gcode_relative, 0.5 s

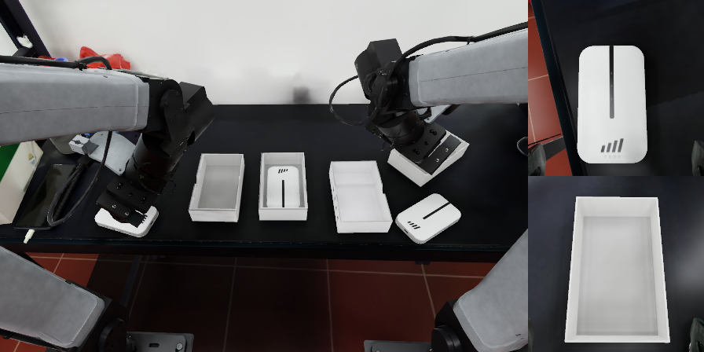R 359 -249 82, 42 -51 -75, -78 -62 -1, 97. L 233 246 78, 14 55 -83, 96 -26 -1, 86. Camera -94 -8 519, 65 6 -76, 4 -100 -4

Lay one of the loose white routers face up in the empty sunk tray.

T1 G91 G1 X0.0 Y0.0 Z0.0 A0.0 B0.0 C0.0 S98.2
T2 G91 G1 X1.2 Y0.4 Z-6.5 A-0.4 B-0.7 C0.4 S85.4
